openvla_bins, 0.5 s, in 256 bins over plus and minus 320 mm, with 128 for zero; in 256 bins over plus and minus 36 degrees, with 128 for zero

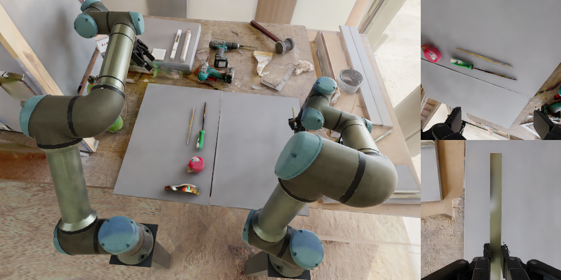R 406 -36 1152, -3 52 86, -100 -8 2, 15. L -253 -330 1082, 63 56 54, -4 -67 74, 88. Camera 1151, 2 -51 -86

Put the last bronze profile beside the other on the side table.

185 127 130 127 152 168 0 128 128 128 128 128 128 254
